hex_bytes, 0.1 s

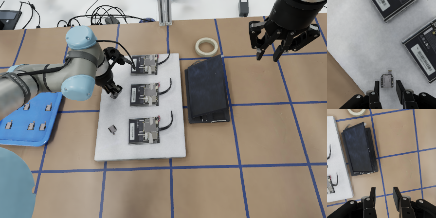R 232 419 329, 2 100 0, 99 -2 -15, 34. L -242 732 410, 1 100 0, 83 0 -55, 34. Camera 778, -4 91 42, 100 5 0

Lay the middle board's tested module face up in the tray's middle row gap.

8008008008008008009B98008008198008008009B9
